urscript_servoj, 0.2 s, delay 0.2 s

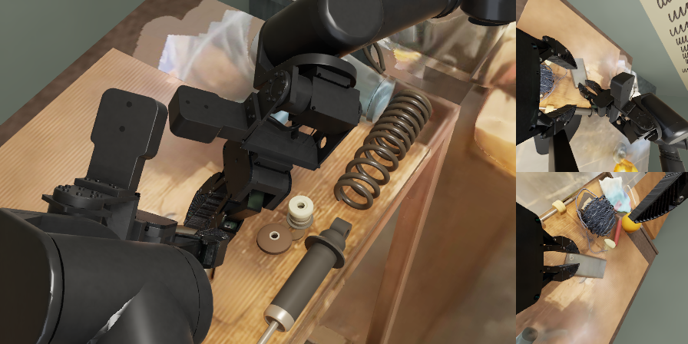R joints -74 -14 73 -94 -122 52 -66, 451 132 80, 40 34 -85, 65 -76 0, 24. L joints -106 80 -91 -121 60 44 -53, 421 207 202, 16 -65 -75, -97 -24 0, 85. Camera 83 561 885, 35 -53 -78, -84 -55 0
servoj([-1.2963, -0.2372, 1.2741, -1.6426, -2.1375, 0.9155, -1.1476]) # right
rq_move(197) # right
servoj([-1.8471, 1.4023, -1.5852, -2.1085, 1.0407, 0.7630, -0.9176]) # left
rq_move(49) # left

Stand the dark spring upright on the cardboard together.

servoj([-1.2988, -0.2382, 1.2703, -1.6459, -2.1378, 0.9180, -1.1463]) # right
rq_move(192) # right
rq_move(47) # left
